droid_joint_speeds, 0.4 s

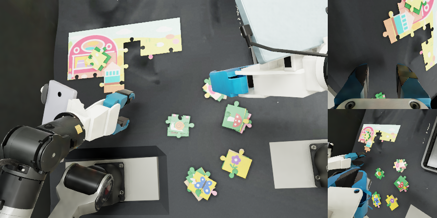R joints 48 50 -61 10 64 170, 149 -37 243, 36 55 -75, 29 -83 -47, 0. L joints -19 42 -31 0 62 50, 167 183 52, 39 -17 -91, 82 -39 42, 51. Camera 1 0 703, 23 14 -96, -9 -98 -16

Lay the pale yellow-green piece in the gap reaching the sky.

[0.21, 0.16, 0.03, -0.22, -0.17, -0.05, 1.00, 0.11, 0.08, -0.15, 0.04, -0.01, 0.15, 0.62]
